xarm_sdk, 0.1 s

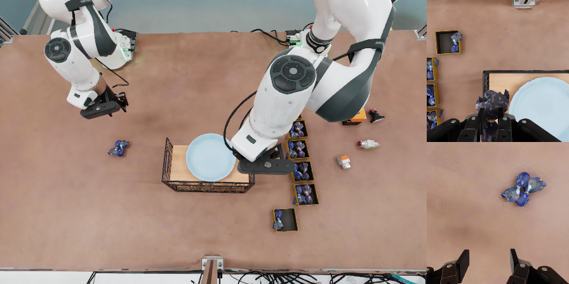R 396 -386 152, 0 0 -100, 32 -95 0, 57. L 657 131 311, 14 -5 -99, -2 -100 5, 20. Camera 825 29 934, -35 -2 -94, 0 100 -2
right.set_servo_cartesian([395.6, -385.8, 152.0, -179.8, 0.0, 18.8])
right.set_gripper_position(544)
left.set_servo_cartesian([656.7, 131.5, 310.6, 177.1, -8.0, -1.0])
left.set_gripper_position(188)

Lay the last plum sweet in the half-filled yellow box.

right.set_servo_cartesian([395.6, -385.8, 151.9, -179.8, 0.0, 18.8])
right.set_gripper_position(542)
left.set_servo_cartesian([680.3, 168.4, 312.0, 177.2, -9.6, -1.5])
left.set_gripper_position(0)
